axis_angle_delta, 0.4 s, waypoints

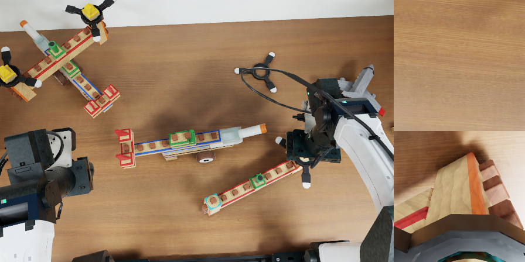R 254 -247 116, -2 0 -100, -12 -99 0, 79. L 216 282 208, 42 5 -91, 11 -99 0, 55. Camera 30 27 893, 36 -1 -93, -5 -100 -1

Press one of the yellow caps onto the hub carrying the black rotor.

right position: 1.1 0.0 5.8; rotation: 0.13 -0.99 0.01 3.9; gripper: 8.0
left position: 0.0 0.0 0.0; gripper: 5.6
